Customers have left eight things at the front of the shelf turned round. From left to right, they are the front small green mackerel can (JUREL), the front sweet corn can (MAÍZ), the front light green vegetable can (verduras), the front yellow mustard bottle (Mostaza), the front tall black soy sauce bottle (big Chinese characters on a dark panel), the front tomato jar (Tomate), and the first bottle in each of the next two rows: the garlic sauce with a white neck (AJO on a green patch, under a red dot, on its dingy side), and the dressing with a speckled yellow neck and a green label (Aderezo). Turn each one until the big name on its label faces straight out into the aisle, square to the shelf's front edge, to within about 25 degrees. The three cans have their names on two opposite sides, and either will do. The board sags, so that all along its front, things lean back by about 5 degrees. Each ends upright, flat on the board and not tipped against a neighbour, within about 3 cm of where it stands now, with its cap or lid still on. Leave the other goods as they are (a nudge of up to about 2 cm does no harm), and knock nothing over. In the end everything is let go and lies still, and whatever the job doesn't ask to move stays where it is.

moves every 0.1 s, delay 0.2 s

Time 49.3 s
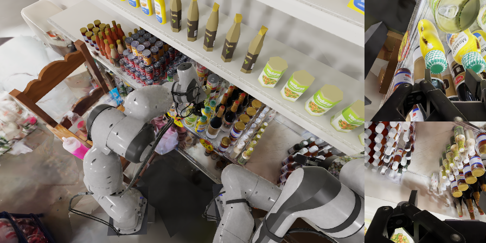C561 R607656296521588542406505535089e533682214 L530743397532594492521501598055e454630310

L500509484497445507500
L497508488498456506500
L496506492499467505500
L494504496500480503500
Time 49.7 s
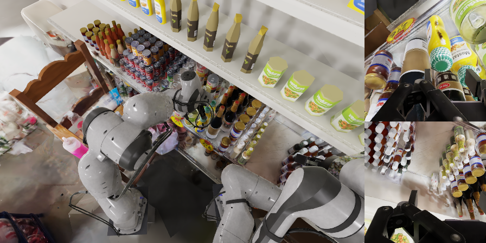C561 R607656296521588542406505535089e533682214 L532744393526596504468505594055e453628306

L494503499500488501500
L494503500501494500500
L495503500501497500500
L496503499
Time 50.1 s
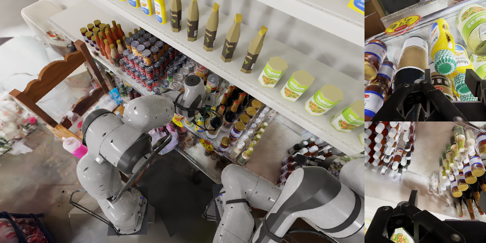C561 R607656296521588542406505535089e533682214 L532745392524597507453505588055e453627304

L497503499
L498502499
L499501499
hold
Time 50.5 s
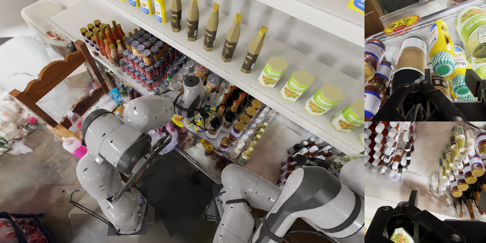C561 R607656296521588542406505535089e533682214 L531745392523597508451504587055e453627304

hold
hold
hold
L501501501
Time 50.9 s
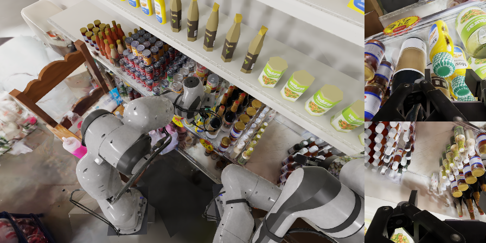C561 R607656296521588542406505535089e533682214 L531745392523597509451504587055e454627304

L502502501
L504508501
L507513502
L509522503
L511528505
L513532506
L514532506
L514527506
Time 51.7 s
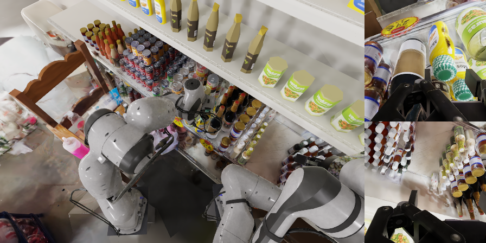C561 R607656296521588542406505535089e533682214 L531750392522597509451503587055e456628305

L513522507
L512516508
L512511508
L511508508
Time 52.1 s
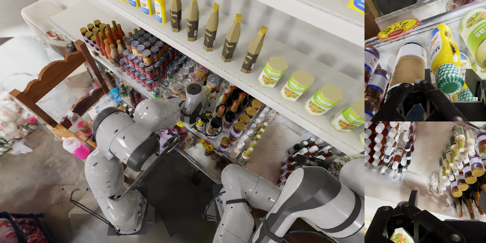C561 R607656296521588542406505535089e533682214 L532757391521597510451502587055e459631307

L510506507
L509504507499501498460
L509504506499501498460
L509504506499501498460
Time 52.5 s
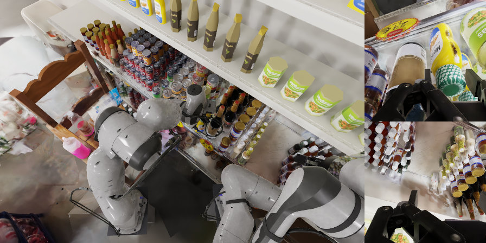C561 R607656296521588542406505535089e533682214 L533758392521597510450502587053e460631308

L507504506499501499460
L503502502499501499461
L499499498499501500461
L497496495499504500461
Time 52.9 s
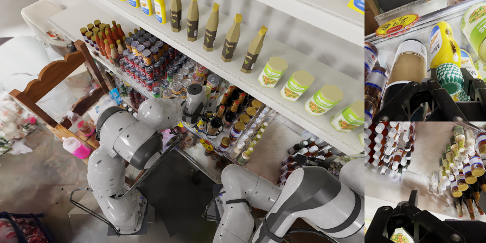C561 R607656296521588542406505535089e533682214 L535758393523597510451503587039e461632309

L496493494499507500490
L495490493498515499490
L494488491497522499490
L493488491496530498490
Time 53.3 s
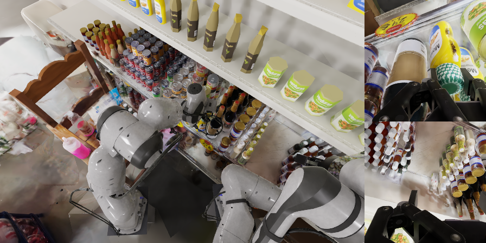C561 R607656296521588542406505535089e533682214 L535758393524597508457503590039e460632310

L494487491496536497490
L496488493496539497490
L499489495496540496490
L502491499496537497490
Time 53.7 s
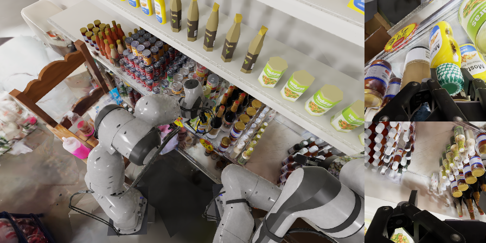C561 R607656296521588542406505535089e533682214 L533757391527596496489507599039e459633312

L504494501497535497490
L505496502497529497490
L505497503498524498490
L503497502498517499490
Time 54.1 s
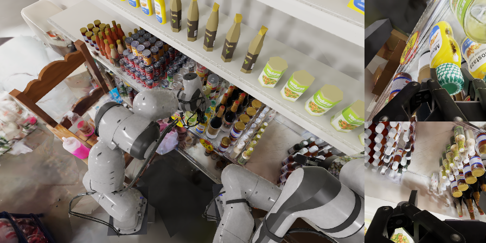C561 R607656296521588542406505535089e533682214 L534757391526595484525509596039e458635316

L501496501498512500490
L499494500499507501490
L498494499499504502490
L497494498499502502490
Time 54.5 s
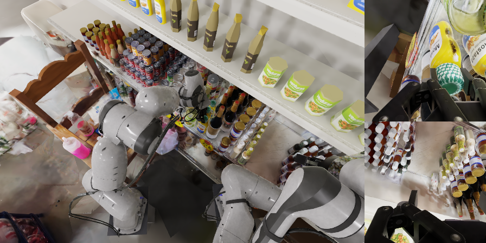C561 R607656296521588542406505535089e533682214 L535758392526594479538509592039e459637320

L496494498
L495494497
L495494498
L496494499
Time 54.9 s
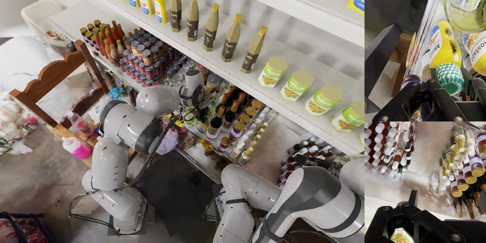C561 R607656296521588542406505535089e533682214 L536758392526594478539510591039e460637320

L497495499
L498496499
L498497499
L498497498
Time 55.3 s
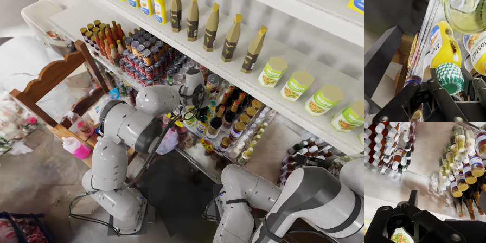C561 R607656296521588542406505535089e533682214 L535757392524594478541511591039e460637320

L499498498
L499499498
L499500498
L499501498
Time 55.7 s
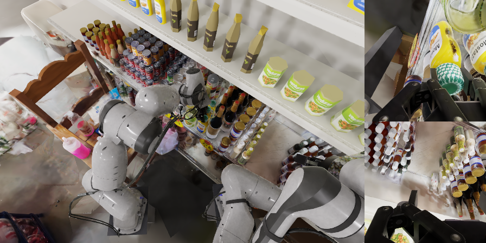C561 R607656296521588542406505535089e533682214 L535756392524594478540511591039e459637320

L499501498
L499501498
L499501498
hold
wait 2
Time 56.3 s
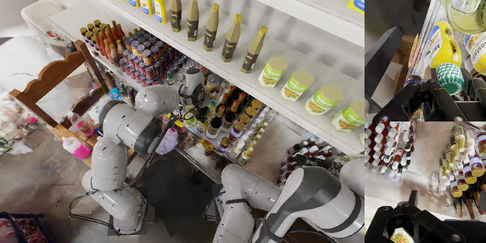C561 R607656296521588542406505535089e533682214 L534756392524594478540511591039e459637320

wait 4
L501502501
L501503502
L501505502
L501507502
L502507503
L502507503
L502506503501501500517
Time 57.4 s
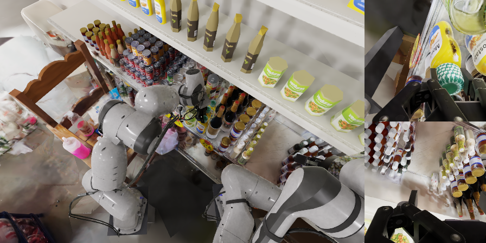C561 R607656296521588542406505535089e533682214 L534757391524594478540512591039e459637320

L503506504501501499517
L503506504501501499517
L502505503500501500511
L501504503500501499500
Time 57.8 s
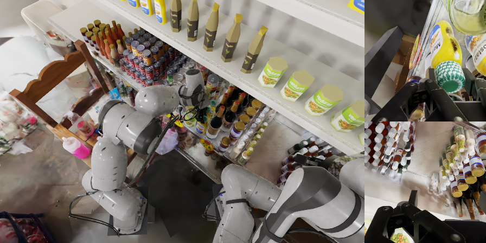C561 R607656296521588542406505535089e533682214 L534757391524595478540511591052e459637320

L500503503
L499499504502501498500
L498495505502500498500
L496490504503500497500
